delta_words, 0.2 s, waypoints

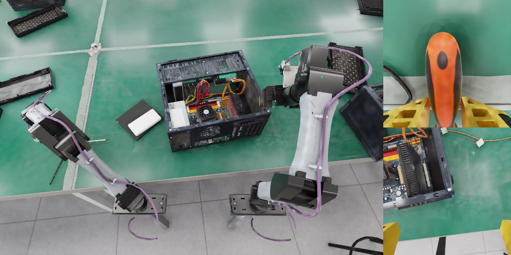R 280 574 434, 0 89 46, 100 1 0, 93. L -559 850 428, 2 100 -1, -9 1 100, 25. Camera 876, -2 86 51, 100 3 0

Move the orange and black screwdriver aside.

R right 0 L left 11 up 45 away 15 tipaway 1 ccw 8 tipleft 1 close 25
